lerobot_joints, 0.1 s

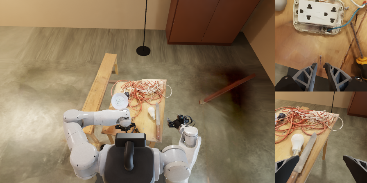R joints -115 -82 123 -135 -11 50 55, 351 -296 166, 77 22 -60, 29 -96 1, 82. L joints 20 -56 11 -109 -155 0 76, 291 57 37, 0 0 -100, 18 -98 1, 15. Camera -114 -18 1222, 55 -1 -84, 1 -100 2
{"right_j1.pos": -114.9, "right_j2.pos": -81.7, "right_j3.pos": 123.4, "right_j4.pos": -134.6, "right_j5.pos": -11.2, "right_j6.pos": 49.9, "right_j7.pos": 55.2, "right_grip.pos": 100, "left_j1.pos": 20.4, "left_j2.pos": -55.8, "left_j3.pos": 10.8, "left_j4.pos": -109.1, "left_j5.pos": -155.0, "left_j6.pos": 0.0, "left_j7.pos": 76.0, "left_grip.pos": 18}

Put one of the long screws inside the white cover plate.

{"right_j1.pos": -114.9, "right_j2.pos": -81.7, "right_j3.pos": 123.4, "right_j4.pos": -134.6, "right_j5.pos": -11.2, "right_j6.pos": 49.9, "right_j7.pos": 55.2, "right_grip.pos": 100, "left_j1.pos": 20.8, "left_j2.pos": -56.0, "left_j3.pos": 11.3, "left_j4.pos": -108.5, "left_j5.pos": -154.3, "left_j6.pos": 0.0, "left_j7.pos": 75.4, "left_grip.pos": 18}
